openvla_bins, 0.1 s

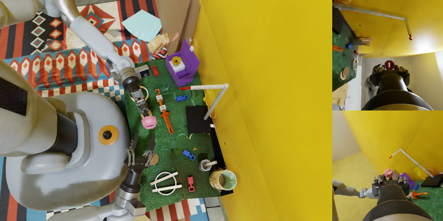R -69 82 642, 28 -96 -1, 76 22 61, 64. L -61 30 647, 41 73 -54, -11 -55 -83, 37. Camera 848, 0 -35 -94

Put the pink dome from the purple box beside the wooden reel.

129 124 128 129 127 128 156 128 128 128 128 128 128 104
